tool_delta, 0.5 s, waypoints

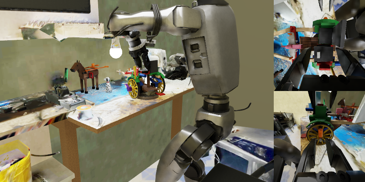R 141 233 988, -84 14 -53, -53 2 85, 21. L 31 176 929, 34 92 17, 54 -4 -84, 56. Camera 302, 0 29 96, 100 0 0

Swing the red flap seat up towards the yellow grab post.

R500500500500499499501 L499500501500500501493
